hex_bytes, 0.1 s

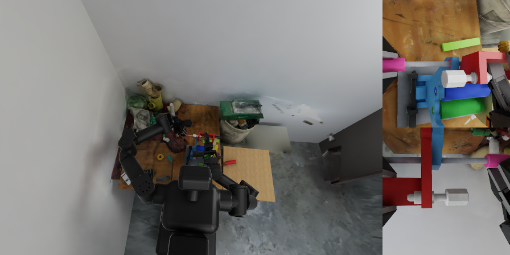R 138 1167 547, -12 10 99, 3 -99 10, 35. L -26 1193 571, 44 89 -9, -19 -1 -98, 17. Camera 1424, 2 88 47, 100 -2 0

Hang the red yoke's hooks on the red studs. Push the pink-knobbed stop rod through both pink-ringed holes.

800800800800800800D4F83480081D800800800FDA
